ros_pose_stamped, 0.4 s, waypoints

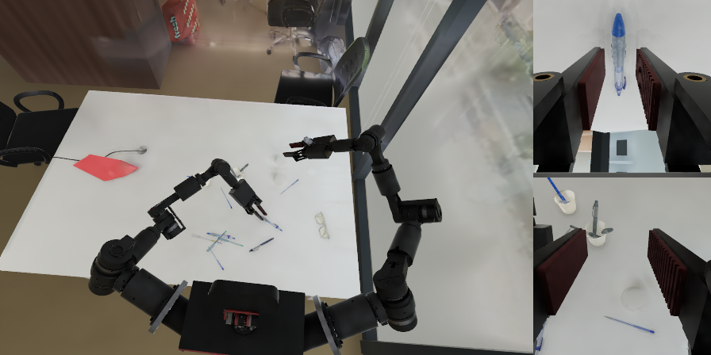R 609 -88 362, 31 68 -67, 90 -43 -1, 47. L 425 6 31, -32 -60 -73, 88 -47 0, 24. Camera -91 -42 1367, 48 3 -88, 10 -99 2
right_pose: {position: {x: 0.6094, y: -0.0883, z: 0.3622}, orientation: {x: -0.772, y: -0.488, z: -0.341, w: 0.223}}
right_gripper: {position: 0.0470}
left_pose: {position: {x: 0.4247, y: 0.0065, z: 0.0313}, orientation: {x: 0.797, y: 0.479, z: -0.316, w: 0.189}}
left_gripper: {position: 0.0238}

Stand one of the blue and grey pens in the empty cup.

right_pose: {position: {x: 0.6113, y: -0.0895, z: 0.3637}, orientation: {x: -0.773, y: -0.487, z: -0.339, w: 0.222}}
right_gripper: {position: 0.0491}
left_pose: {position: {x: 0.4281, y: 0.0090, z: 0.0212}, orientation: {x: 0.797, y: 0.478, z: -0.317, w: 0.188}}
left_gripper: {position: 0.0262}
